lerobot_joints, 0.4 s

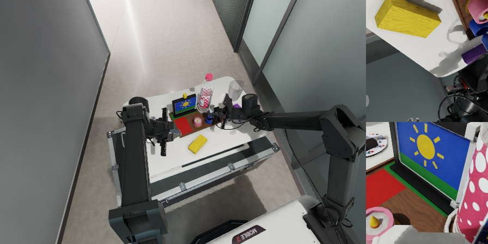R joints 11 123 74 26 -32 -14, 539 -95 86, 64 68 -35, 73 -68 1, 22. L joints -10 127 127 -80 42 -74, 435 111 171, -1 -69 -72, 88 -35 33, 0. Camera 142 209 709, 52 -20 -83, -37 -93 0
{"right_j1.pos": 11.4, "right_j2.pos": 123.2, "right_j3.pos": 74.2, "right_j4.pos": 26.4, "right_j5.pos": -32.2, "right_j6.pos": -14.3, "right_grip.pos": 25, "left_j1.pos": -9.9, "left_j2.pos": 126.8, "left_j3.pos": 126.6, "left_j4.pos": -79.7, "left_j5.pos": 42.4, "left_j6.pos": -73.8, "left_grip.pos": 0}

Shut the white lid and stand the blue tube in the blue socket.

{"right_j1.pos": 11.3, "right_j2.pos": 124.8, "right_j3.pos": 73.2, "right_j4.pos": 28.4, "right_j5.pos": -32.3, "right_j6.pos": -14.6, "right_grip.pos": 0, "left_j1.pos": -9.9, "left_j2.pos": 126.8, "left_j3.pos": 126.6, "left_j4.pos": -79.7, "left_j5.pos": 42.4, "left_j6.pos": -73.8, "left_grip.pos": 0}
